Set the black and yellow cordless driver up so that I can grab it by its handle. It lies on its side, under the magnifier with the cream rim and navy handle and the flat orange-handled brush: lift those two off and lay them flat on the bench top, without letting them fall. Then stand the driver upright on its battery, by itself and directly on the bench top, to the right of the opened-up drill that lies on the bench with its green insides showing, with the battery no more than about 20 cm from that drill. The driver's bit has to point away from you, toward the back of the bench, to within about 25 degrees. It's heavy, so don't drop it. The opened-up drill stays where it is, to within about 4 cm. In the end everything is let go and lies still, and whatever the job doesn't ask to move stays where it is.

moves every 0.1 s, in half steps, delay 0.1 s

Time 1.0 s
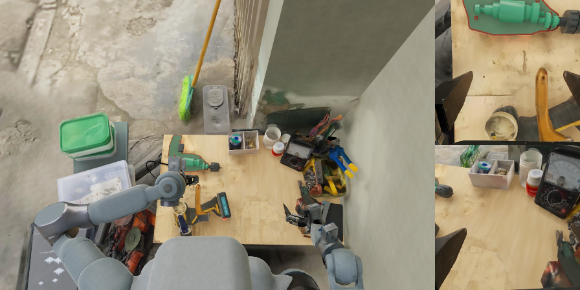C567 R573776314475556579596501530101e586724164 L469792335502593537600498499083e381730283

L566554410495486505478
L538566454497492505486
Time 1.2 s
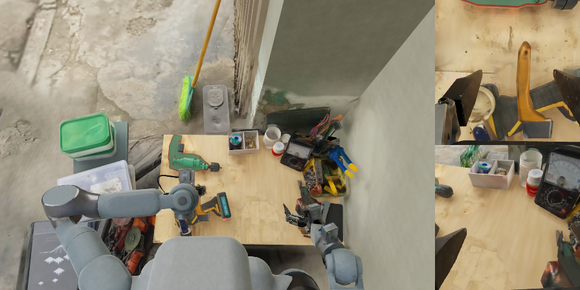C567 R573776314475556579596501530101e586724164 L477797324499594535600499506066e387723293

L515572492e532492530
L495546507e510488513
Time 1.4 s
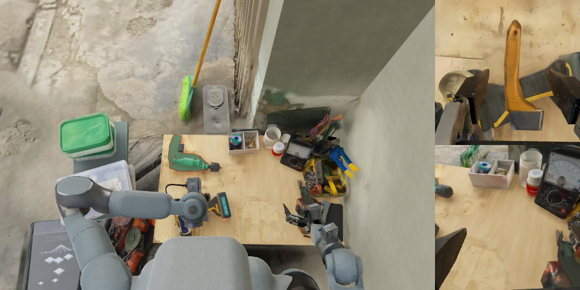C567 R573776314475556579596501530101e586724164 L481803320498594534600499507057e392722299

L494516503
L498500502
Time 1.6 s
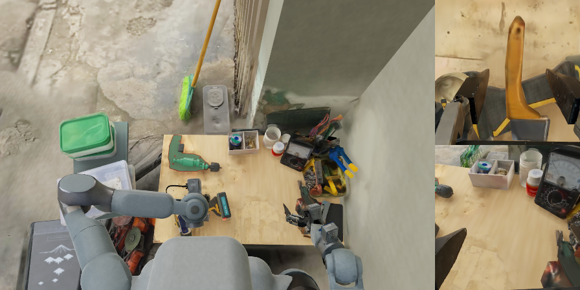C567 R573776314475556579596501530101e586724164 L480807321497594534600500507057e393721300

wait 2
L501518508
L504536514
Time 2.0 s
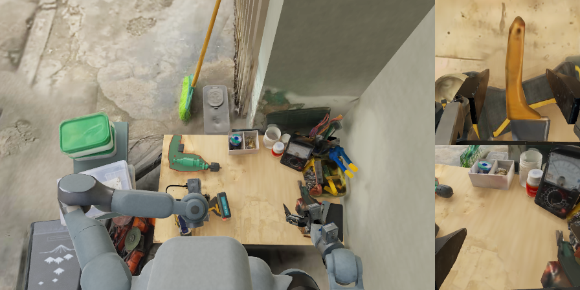C567 R573776314475556579596501530101e586724164 L480808321497594534600500507057e394721300

L500548514e514494512
L498550514e514488516
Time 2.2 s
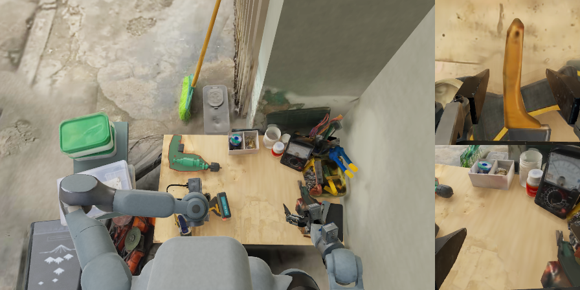C567 R573776314475556579596501530101e586724164 L481812323498594534600500507057e394721301

L494538517
L496532513
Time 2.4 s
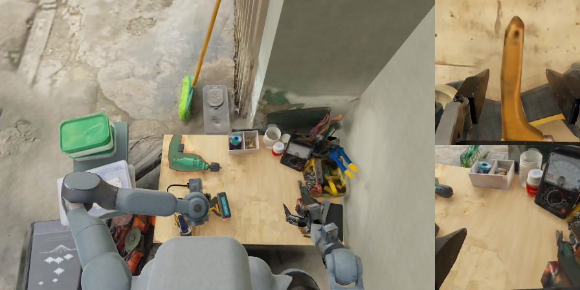C567 R573776314475556579596501530101e586724164 L481816324498594534600500507057e396720302

L499518506500500500460
L498508500500500500460e505492505
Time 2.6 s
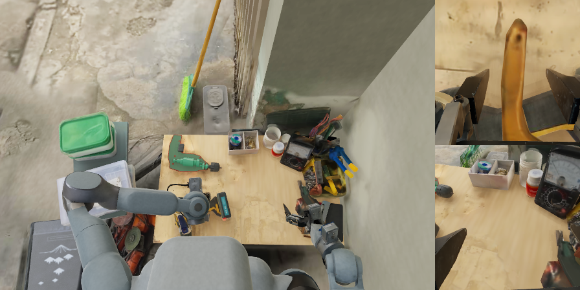C567 R573776314475556579596501530101e586724164 L481819325497594534600500508052e396721302

L500500500500500500460e505490507
L500498502500500500473
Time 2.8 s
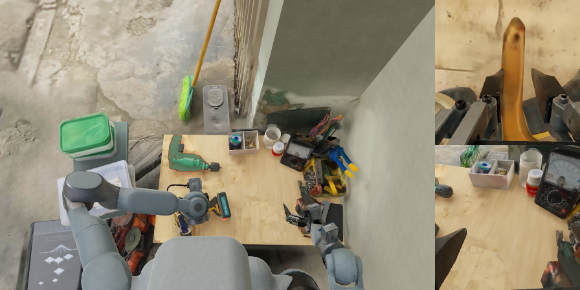C567 R573776314475556579596501530101e586724164 L480819325497594534600500508027e396720302

L502500502500500500474
L502500502500500500474
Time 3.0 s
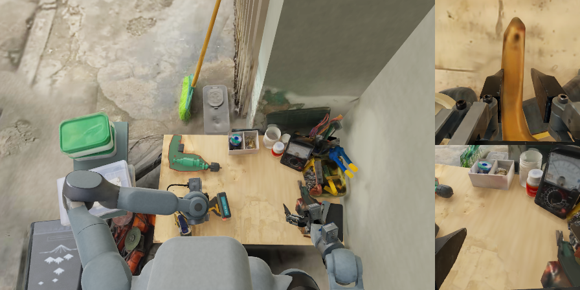C567 R573776314475556579596501530101e586724164 L480819325497594534600500508027e397720303

L502500500500500500474
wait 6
L502472500
L504444501
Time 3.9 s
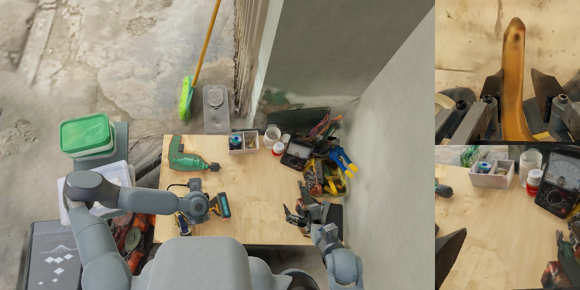C567 R573776314475556579596501530101e586724164 L480819325497594533600500508027e397719303

L517402506
L523380503e508426529
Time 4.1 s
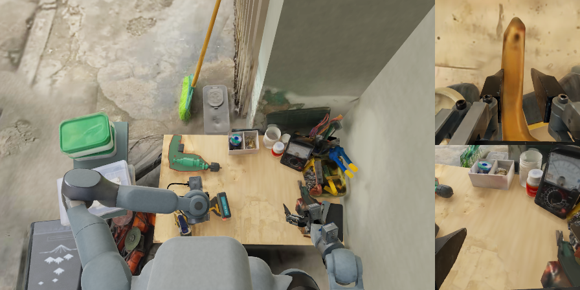C567 R573776314475556579596501530101e586724164 L481812325496594533600501508027e397716304

L569400505504518497490e547428548
L608432505504534499490
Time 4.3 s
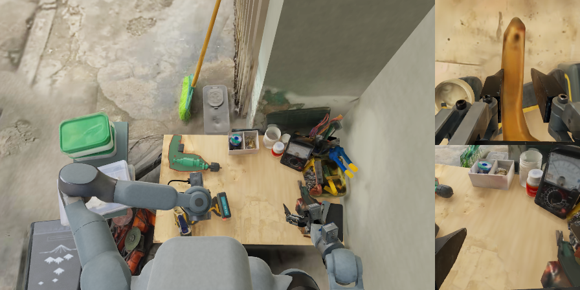C567 R573776314475556579596501530101e586724164 L484801325497594533600501506027e399710307

L625476499502538500490
L630496506502538500490
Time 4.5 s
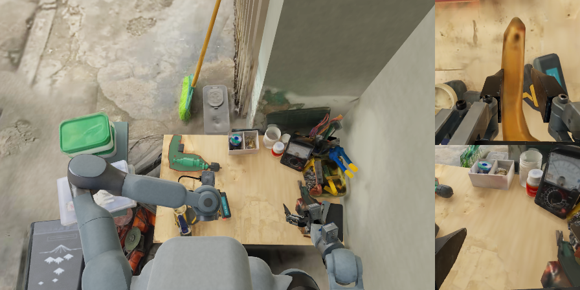C567 R573776314475556579596501530101e586724164 L496796324502594533600501493027e407707313

L632514504500540500490e608482536
L630522504500540500490e605484528
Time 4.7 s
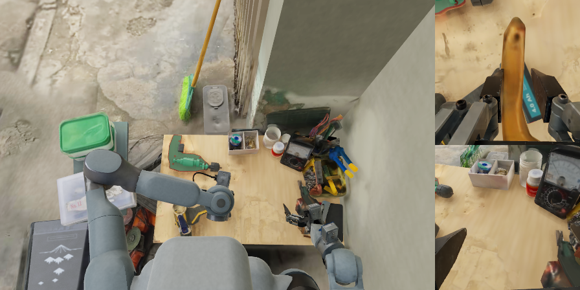C567 R573776314475556579596501530101e586724164 L510796323507594533598500478027e418706316

L608550509502532500490
L596578507502526500490
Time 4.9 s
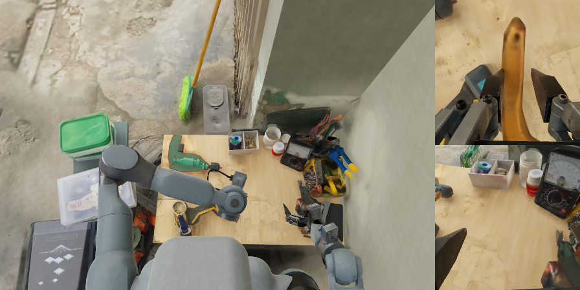C567 R573776314475556579596501530101e586724164 L523799323512594532593500464027e428705319

L561610502500512502490
L537624503e541598474
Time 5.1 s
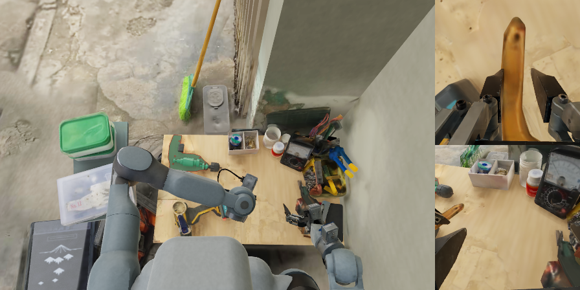C567 R573776314475556579596501530101e586724164 L533807324516594531590500456027e436710319

L510612503e516600468
L505592495
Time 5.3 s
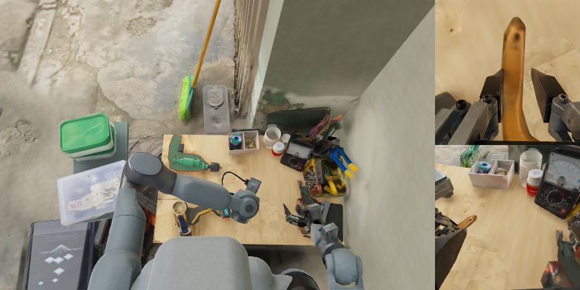C567 R573776314475556579596501530101e586724164 L536819324515594532590500456027e440719317

L504558499
L500540502e495548478
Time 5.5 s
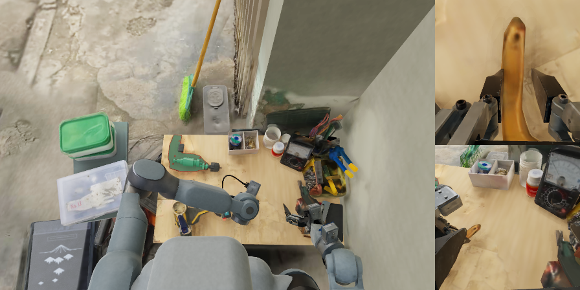C567 R573776314475556579596501530101e586724164 L536827324515594531590500457027e441725314

L500518502500500500523e492536483
L498508498498498500523
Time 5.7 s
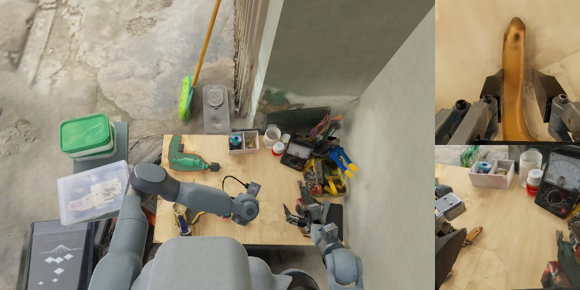C567 R573776314475556579596501530101e586724164 L537830324515594531590501456028e441729313

L499500504500500500520
L498500502500500500506
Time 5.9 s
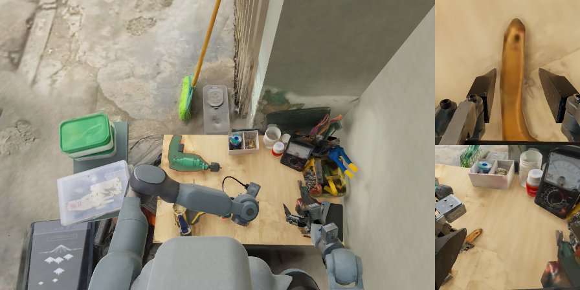C567 R573776314475556579596501530101e586724164 L537830324515594531590500456045e441730312

hold
hold
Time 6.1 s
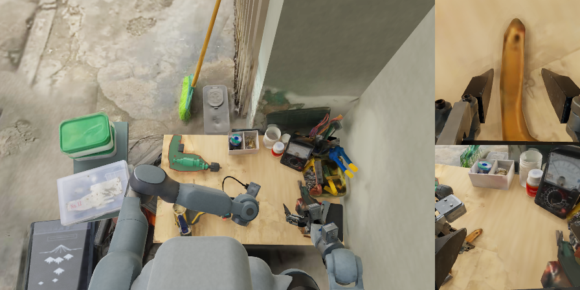C567 R573776314475556579596501530101e586724164 L536830324515594531590500456048e440730312

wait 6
L494474499
L489450495
L480414489
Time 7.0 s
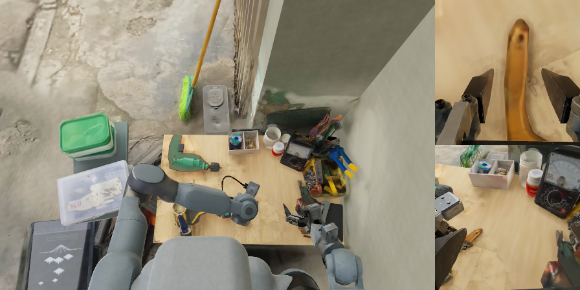C567 R573776314475556579596501530101e586724164 L535828324514594531590501457048e439729313

L473394480e453474509
L452392472498494498500e440472504
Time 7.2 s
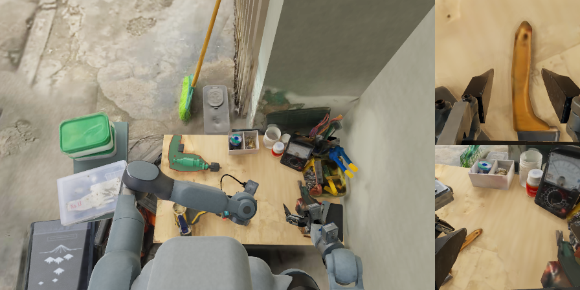C567 R573776314475556579596501530101e586724164 L532819323514594531590501457048e435725314

L436402460495488497500
L411426458496474499500
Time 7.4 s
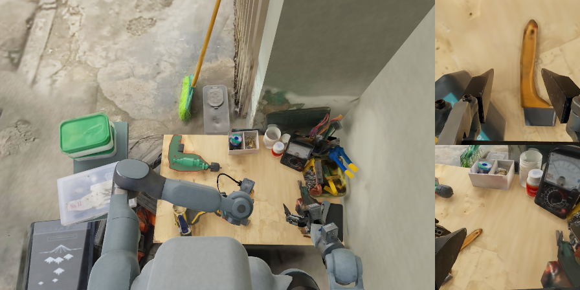C567 R573776314475556579596501530101e586724164 L526809320513594531592501461048e429723314

L398446451494462499500
L391468444490460499500e428462494
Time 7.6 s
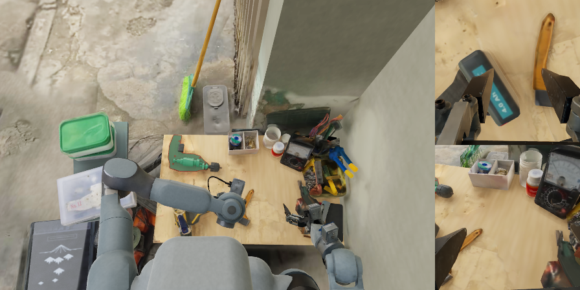C567 R573776314475556579596501530101e586724164 L516802317509595531596500472048e422720313

L389478445490462499500e424452490
L383480454494464501505
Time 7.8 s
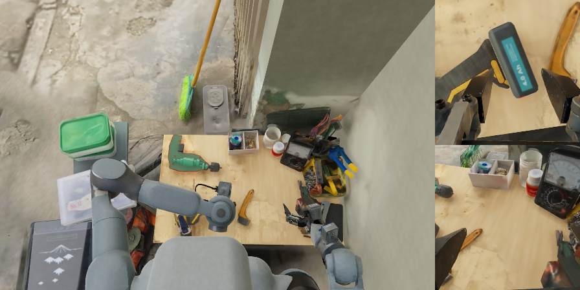C567 R573776314475556579596501530101e586724164 L505799312505596528599498488048e414718312

L382484448492464501505
L383484443492464501505e412458466
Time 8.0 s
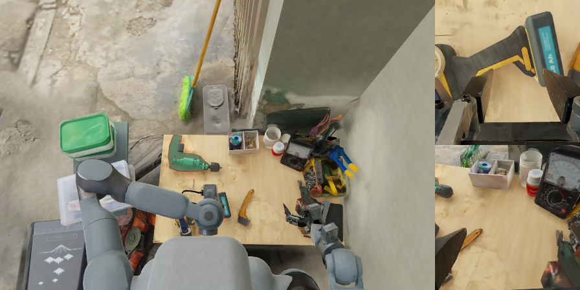C567 R573776314475556579596501530101e586724164 L493797308501596527600499502051e405714310

L381484446492462501500e409450458
L391502457492464501500
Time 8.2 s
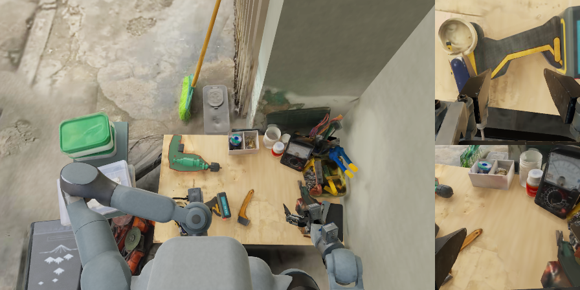C567 R573776314475556579596501530101e586724164 L481795303497597524599499516053e396711305

L400522461492466501500
L436544477496480501500
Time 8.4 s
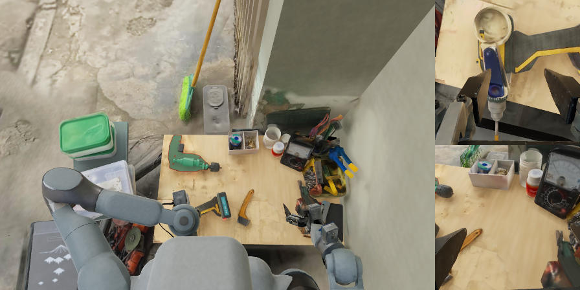C567 R573776314475556579596501530101e586724164 L470796299494598521596500529054e387708300

L470558490e486492488
L489542495e503488506
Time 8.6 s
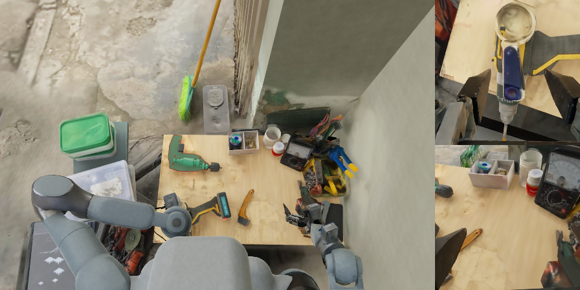C567 R573776314475556579596501530101e586724164 L465801298493598520594499534054e383708296

L490516499
hold
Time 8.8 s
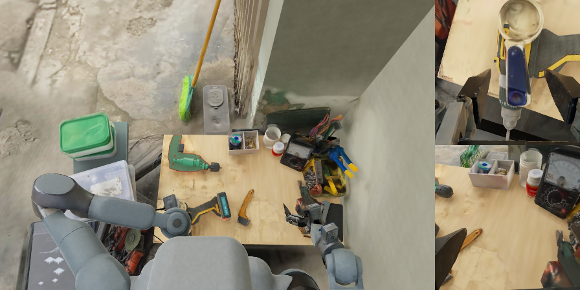C567 R573776314475556579596501530101e586724164 L464804298493598520594500535054e383707296

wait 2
L500518502
L499536506
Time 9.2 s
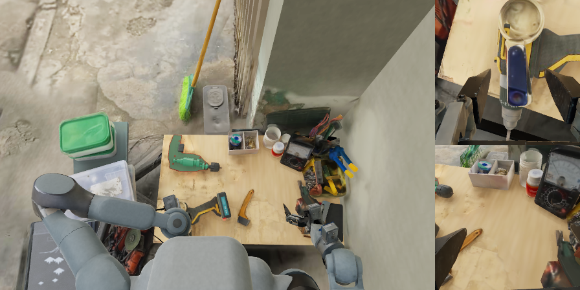C567 R573776314475556579596501530101e586724164 L464804298493598520594500534054e383707296

L497548506
L495550507e509508507
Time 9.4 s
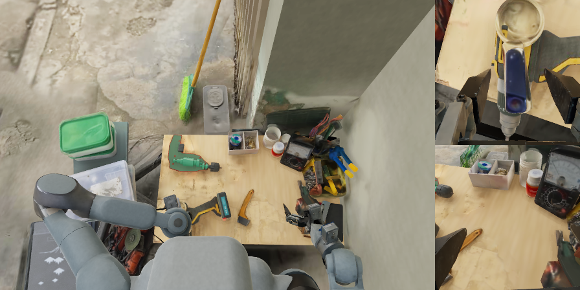C567 R573776314475556579596501530101e586724164 L464808299493598520594500534054e383709296

L495542505e509502509
L493532505
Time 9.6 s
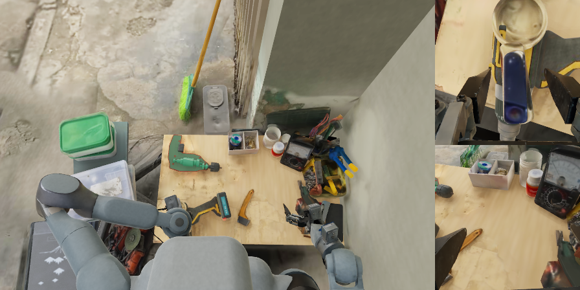C567 R573776314475556579596501530101e586724164 L464813299493598520594499534054e384710297

L496518503498500500460
L498508498498502500460
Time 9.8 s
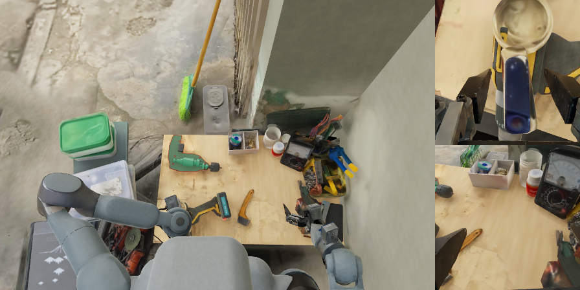C567 R573776314475556579596501530101e586724164 L463815300493598520594500534049e385710297

L498502498498500500460
L498502498500500500473
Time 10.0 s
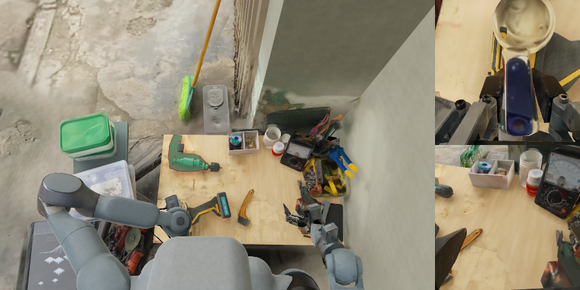C567 R573776314475556579596501530101e586724164 L464816300493598519594500534028e385710297

L498502498500500500473
L498502498500500500473
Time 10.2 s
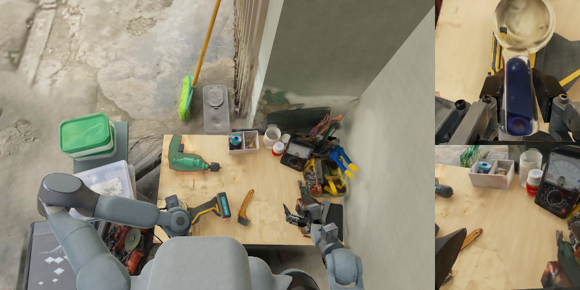C567 R573776314475556579596501530101e586724164 L464816300493598520594500534028e385710297

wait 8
L499474508
L502446518
L511444535502518500490
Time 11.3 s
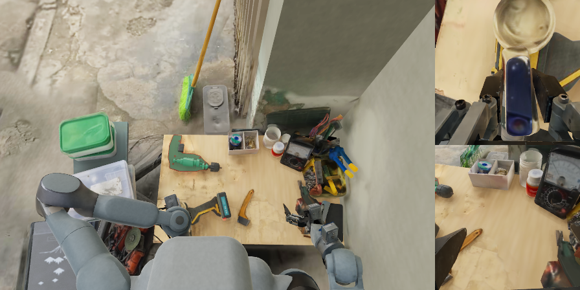C567 R573776314475556579596501530101e586724164 L463813300493598519594501534028e384708297

L513460539502538500490
L509478537500548500490e492448501
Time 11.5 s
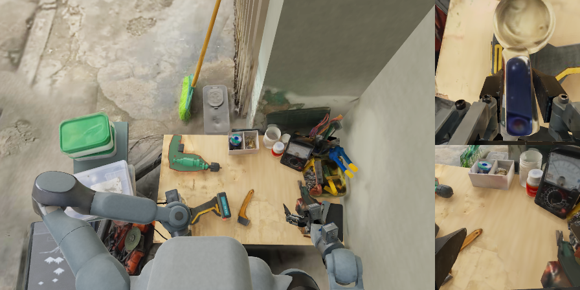C567 R573776314475556579596501530101e586724164 L464808304495598520597500525028e383704297

L507488535500552500490e490448499
L503494540502552502490
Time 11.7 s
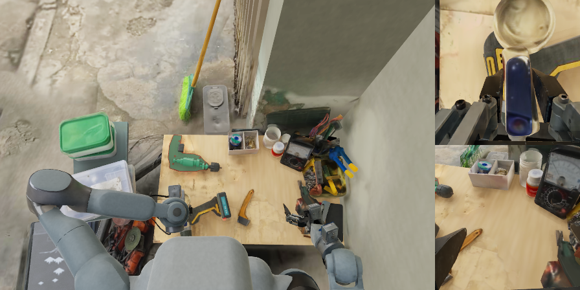C567 R573776314475556579596501530101e586724164 L466806307499598520600500506028e382700297

L504498544502552500490
L504502546500552500490
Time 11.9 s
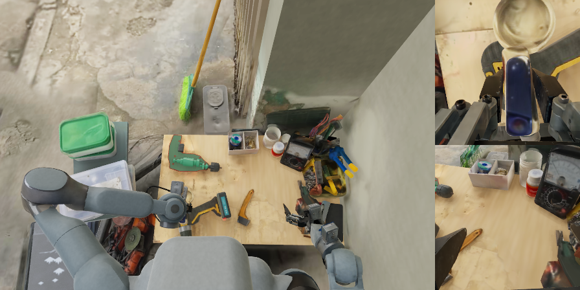C567 R573776314475556579596501530101e586724164 L467806310503598520599500486028e382696297

L503504548500552502490
L505504548502552502490
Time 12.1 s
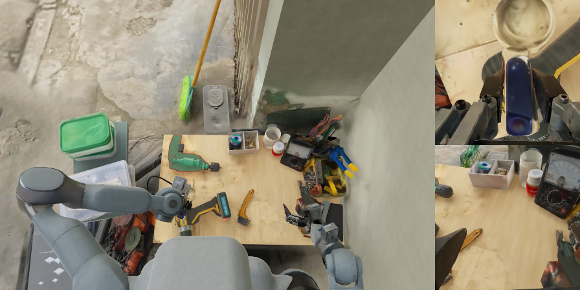C567 R573776314475556579596501530101e586724164 L468806314507598519594499466028e381693297

L505504548502552502490e500482502
L504506544500552502490e507478507
